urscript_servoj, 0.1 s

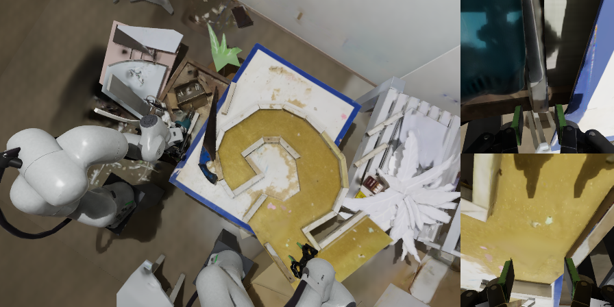R joints -16 -10 -38 -159 18 135 24, 237 -520 167, 10 38 -92, -99 2 -10, 63. L joints 12 14 -26 -158 -31 157 12, 308 189 64, -22 -26 -94, 12 -96 23, 42. Camera 377 -93 1359, 7 4 -100, 53 -85 0
servoj([-0.2854, -0.1730, -0.6555, -2.7785, 0.3130, 2.3516, 0.4150]) # right
rq_move(73) # right
servoj([0.2145, 0.2395, -0.4566, -2.7497, -0.5478, 2.7416, 0.2169]) # left
rq_move(134) # left

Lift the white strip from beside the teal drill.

servoj([-0.2337, -0.2438, -0.5793, -2.8070, 0.2848, 2.3731, 0.4703]) # right
rq_move(76) # right
servoj([0.2101, 0.2965, -0.4528, -2.7203, -0.5438, 2.7693, 0.2198]) # left
rq_move(132) # left
